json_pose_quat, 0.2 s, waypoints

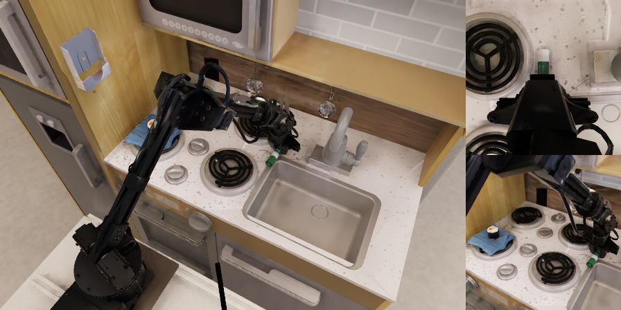R 443 -96 1, 35 1 -94, -5 -100 -3, 16. Camera -88 -266 644, 55 31 -78, 49 -87 -1
{"arm": {"position": [0.443, -0.096, 0.001], "rotation": [0.008, -0.984, 0.029, -0.177], "gripper": 0.016}}

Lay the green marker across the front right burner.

{"arm": {"position": [0.430, -0.092, 0.021], "rotation": [0.008, -0.984, 0.026, -0.174], "gripper": 0.000}}
